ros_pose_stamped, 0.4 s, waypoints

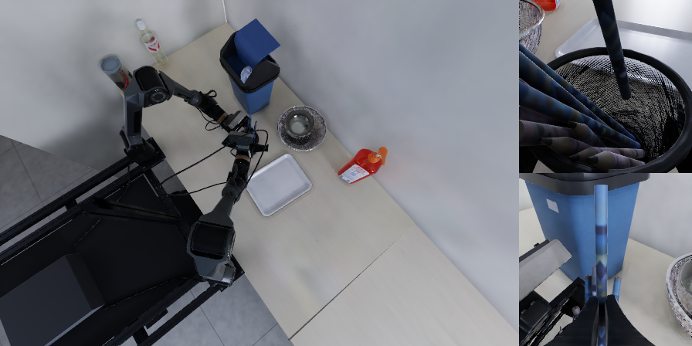R 382 48 174, 69 65 -30, 69 -73 0, 7. L 373 64 67, 23 -88 -41, -97 -26 0, 86. Camera 191 -265 911, 16 21 -97, 79 -61 0
right_pose: {position: {x: 0.3824, y: 0.0476, z: 0.1738}, orientation: {x: -0.748, y: -0.299, z: -0.551, w: 0.217}}
right_gripper: {position: 0.0067}
left_pose: {position: {x: 0.3731, y: 0.0639, z: 0.0670}, orientation: {x: 0.667, y: -0.512, z: 0.428, w: 0.331}}
left_gripper: {position: 0.0858}

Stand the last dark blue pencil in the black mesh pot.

right_pose: {position: {x: 0.3826, y: 0.0535, z: 0.1494}, orientation: {x: -0.739, y: -0.299, z: -0.562, w: 0.220}}
right_gripper: {position: 0.0000}
left_pose: {position: {x: 0.3730, y: 0.0638, z: 0.0671}, orientation: {x: 0.666, y: -0.512, z: 0.429, w: 0.332}}
left_gripper: {position: 0.0697}
